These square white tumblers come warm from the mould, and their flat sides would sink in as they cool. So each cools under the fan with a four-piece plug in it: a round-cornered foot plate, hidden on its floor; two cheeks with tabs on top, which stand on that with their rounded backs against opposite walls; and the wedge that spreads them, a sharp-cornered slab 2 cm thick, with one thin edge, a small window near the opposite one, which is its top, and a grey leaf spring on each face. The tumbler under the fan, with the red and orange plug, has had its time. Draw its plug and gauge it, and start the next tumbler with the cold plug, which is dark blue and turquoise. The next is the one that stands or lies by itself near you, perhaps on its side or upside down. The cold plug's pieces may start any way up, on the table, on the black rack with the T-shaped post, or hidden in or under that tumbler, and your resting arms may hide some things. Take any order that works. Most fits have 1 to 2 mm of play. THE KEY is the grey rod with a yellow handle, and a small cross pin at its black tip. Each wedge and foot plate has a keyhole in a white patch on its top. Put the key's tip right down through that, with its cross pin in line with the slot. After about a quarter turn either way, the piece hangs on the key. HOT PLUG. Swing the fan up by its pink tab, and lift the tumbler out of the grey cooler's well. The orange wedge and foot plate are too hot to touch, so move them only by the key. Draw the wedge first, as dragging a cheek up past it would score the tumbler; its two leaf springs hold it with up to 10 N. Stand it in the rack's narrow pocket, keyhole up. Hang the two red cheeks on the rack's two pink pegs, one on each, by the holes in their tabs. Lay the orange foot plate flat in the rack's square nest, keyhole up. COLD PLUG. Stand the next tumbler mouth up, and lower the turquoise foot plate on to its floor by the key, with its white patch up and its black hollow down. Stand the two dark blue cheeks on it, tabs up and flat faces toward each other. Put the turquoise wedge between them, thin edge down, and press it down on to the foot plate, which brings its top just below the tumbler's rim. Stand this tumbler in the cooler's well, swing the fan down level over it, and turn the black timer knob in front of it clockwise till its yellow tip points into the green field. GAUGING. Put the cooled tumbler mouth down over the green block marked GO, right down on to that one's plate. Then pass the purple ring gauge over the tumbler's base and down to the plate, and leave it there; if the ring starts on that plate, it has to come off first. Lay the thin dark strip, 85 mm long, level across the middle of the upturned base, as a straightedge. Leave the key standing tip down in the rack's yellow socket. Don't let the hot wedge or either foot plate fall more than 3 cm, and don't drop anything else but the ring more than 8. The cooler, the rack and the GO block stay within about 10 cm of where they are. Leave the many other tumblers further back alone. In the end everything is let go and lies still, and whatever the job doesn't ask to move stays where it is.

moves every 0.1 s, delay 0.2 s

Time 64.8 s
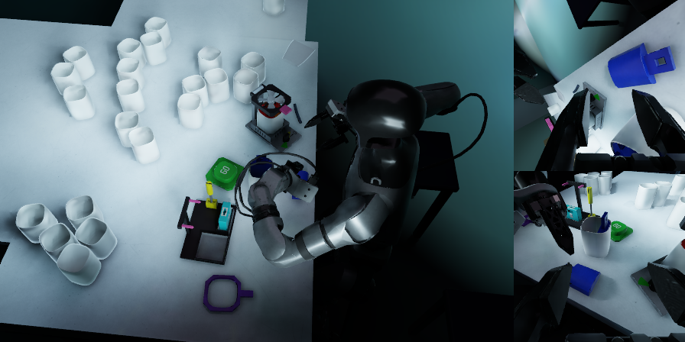C556 R548740436413538469466501594079e630702441 L539754416540571558450570449045e521721346

L501515485489531528500
L500512486490532528500
L499511487492532528500
L500512487493532528500
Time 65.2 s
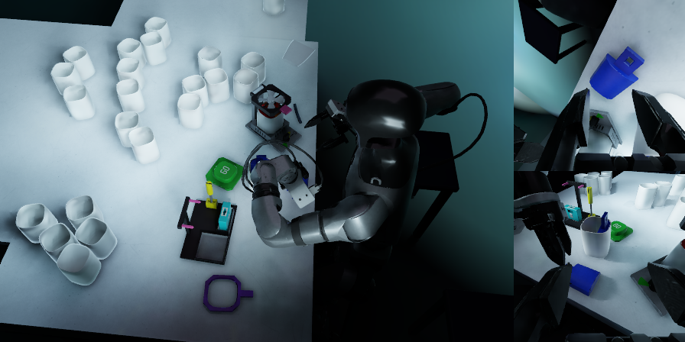C556 R548740436413538469466501594079e630702441 L539759412527591532411536473045e519716356

L500516489494529525500
L498518491495525523500
L497514494497514515500
L496507496499506508500
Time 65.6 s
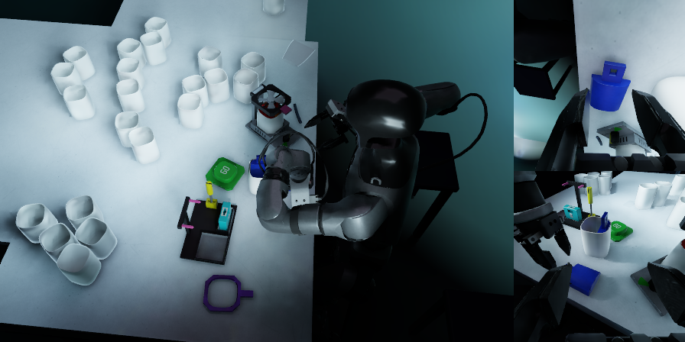C556 R548740436413538469466501594079e630702441 L540763408509597521400509503045e519713363

L497503498
L499502498
L499502498
L500502498
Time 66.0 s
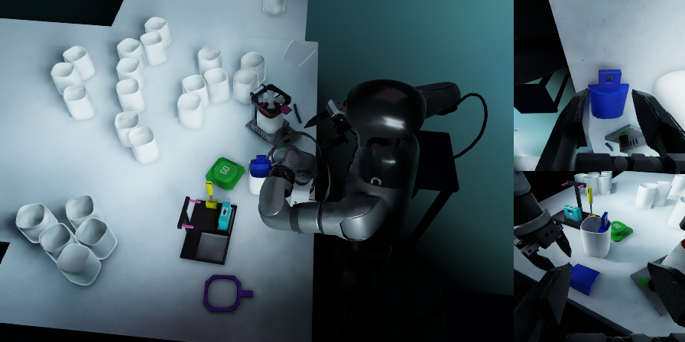C556 R548740436413538469466501594079e630702441 L540765408501598520401499513045e520714365

L499501499
hold
hold
hold
